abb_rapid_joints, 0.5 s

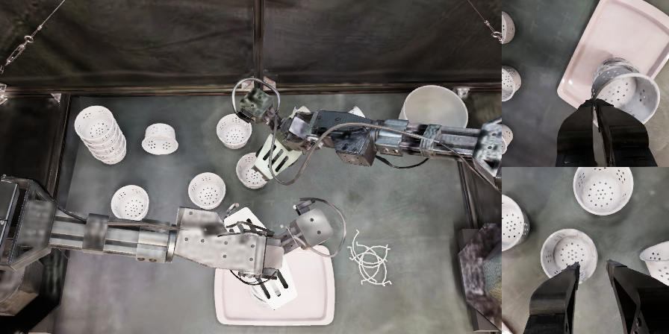R joints -26 21 9 -5 35 17, 240 -15 70, 22 34 -91, 78 -62 -4, 26. L joints -3 21 -8 12 72 -38, 12 4 137, 18 -8 -98, -86 -50 -12, 1. Camera -172 11 955, 40 1 -92, 0 -100 -1
T_ROB_R: MoveAbsJ [-26.0,21.1,9.4,-5.2,34.8,17.2], vmax, fine, tool0;
T_ROB_R: g_MoveTo 26.2;
T_ROB_L: MoveAbsJ [-3.3,21.5,-7.7,12.1,72.4,-37.6], vmax, fine, tool0;
T_ROB_L: g_MoveTo 1.0;

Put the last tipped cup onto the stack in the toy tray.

T_ROB_R: MoveAbsJ [-26.8,26.6,10.0,-4.8,27.4,17.2], vmax, fine, tool0;
T_ROB_R: g_MoveTo 28.4;
T_ROB_L: MoveAbsJ [-2.4,22.2,-5.8,8.5,69.6,-36.1], vmax, fine, tool0;
T_ROB_L: g_MoveTo 0.0;
